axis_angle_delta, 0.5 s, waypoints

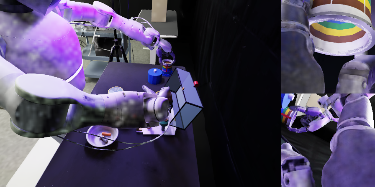R 491 46 177, -50 76 -43, -86 -36 36, 82, tips -60 -46 196, -60 -146 201, -27 -77 97, -7 -80 92, 12 -87 82. L 557 501 79, 14 -9 -99, 92 38 10, 67, tips -55 55 191, -56 140 198, -27 81 97, -7 82 90, 12 88 79. Camera 516 -567 653, -10 77 -63, 99 13 0

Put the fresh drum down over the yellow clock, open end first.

right position: -1.0 5.8 1.5; rotation: 0.48 0.88 -0.06 34.2; gripper: 8.4; index: 0.0 0.0 0.0
left position: -3.6 -9.3 7.3; rotation: -0.75 -0.64 0.12 21.2; gripper: 5.5; thumb: 0.0 -0.1 0.0; index: 0.0 0.0 0.0
